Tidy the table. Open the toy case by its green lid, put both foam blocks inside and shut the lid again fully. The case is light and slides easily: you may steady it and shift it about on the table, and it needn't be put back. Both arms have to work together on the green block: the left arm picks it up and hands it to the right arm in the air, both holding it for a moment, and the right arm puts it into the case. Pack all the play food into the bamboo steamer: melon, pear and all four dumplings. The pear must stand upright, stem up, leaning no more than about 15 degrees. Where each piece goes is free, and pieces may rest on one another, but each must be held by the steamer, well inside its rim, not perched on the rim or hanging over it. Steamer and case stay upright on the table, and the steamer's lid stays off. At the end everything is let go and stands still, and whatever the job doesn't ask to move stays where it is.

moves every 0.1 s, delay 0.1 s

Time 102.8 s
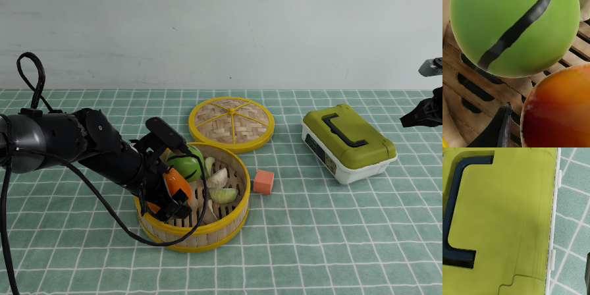C542 R597603382460578548587517546000 L478615342537588529564499423092

R502503502 L499463499
L499456501
R498501501 L498458501
R498502500 L497467501
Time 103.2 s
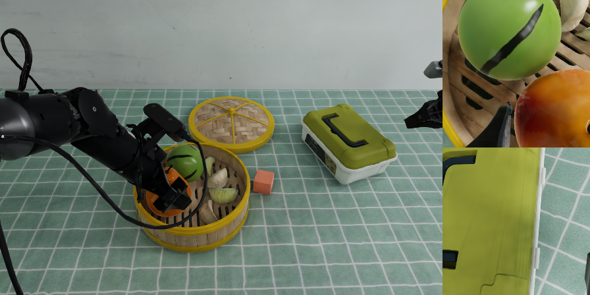C542 R599604383460577549588517545000 L478606341537588528563498423092

R498502500 L497472500
L497475500
L496477500
L496479501
